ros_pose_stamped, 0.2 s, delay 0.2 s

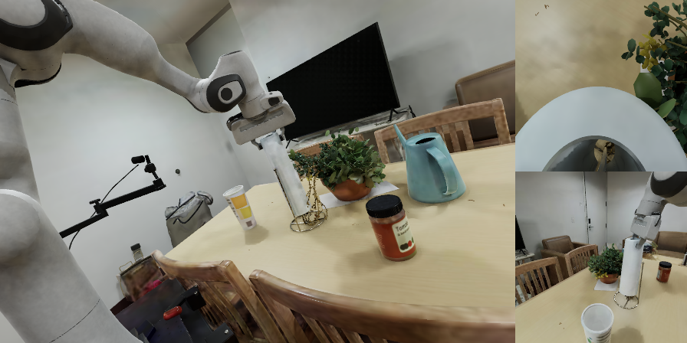R 622 112 319, 18 22 -96, 78 -62 0, 63. Camera 166 -556 416, 47 86 -21, 76 -51 -40
pose: {position: {x: 0.6216, y: 0.1125, z: 0.3190}, orientation: {x: -0.891, y: -0.431, z: -0.128, w: 0.060}}
gripper: {position: 0.0627}

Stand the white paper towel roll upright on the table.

pose: {position: {x: 0.6202, y: 0.1113, z: 0.4320}, orientation: {x: -0.892, y: -0.431, z: -0.124, w: 0.059}}
gripper: {position: 0.0496}
